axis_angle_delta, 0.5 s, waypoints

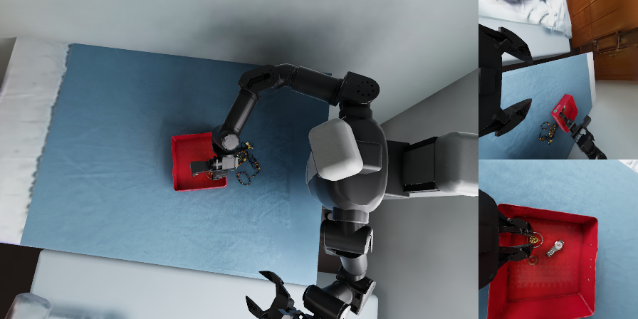R 490 42 36, 28 9 -95, 29 -96 0, 20. L 267 445 233, 74 -32 -60, -38 -93 3, 92. Camera 348 179 1253, 2 -18 -98, -99 -13 0

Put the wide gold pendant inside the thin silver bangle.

right position: 0.0 0.0 -1.3; rotation: -0.55 0.63 -0.55 0.3; gripper: 3.5
